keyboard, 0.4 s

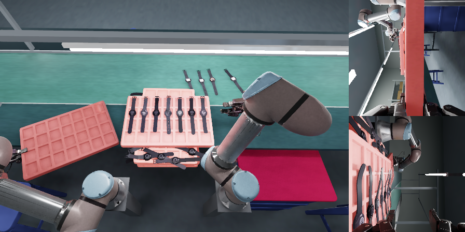R 261 828 565, -100 0 0, 0 -100 0, 56. L -813 1024 398, 90 -2 44, 2 100 0, 23. Camera 1056, 1 85 53, 100 -1 0

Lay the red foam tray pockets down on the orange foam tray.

R> x1 L> d15 r89 w35 e4 l1 x23
